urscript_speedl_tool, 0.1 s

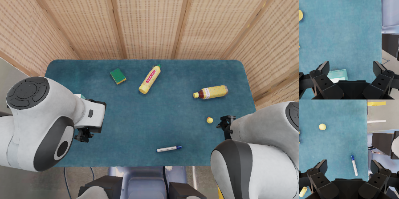R 270 562 57, 2 100 0, -9 0 -100, 85. L -214 563 119, -1 100 4, -10 4 -99, 85. Camera 881, 1 93 36, 100 -1 0

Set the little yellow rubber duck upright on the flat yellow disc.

speedl(in_tool([0.121, 0.044, -0.015, 0.00, 0.00, 0.00]), a=5) # right
rq_move(0) # right
speedl(in_tool([0.121, -0.028, 0.042, 0.00, 0.00, 0.00]), a=5) # left
rq_move(0) # left
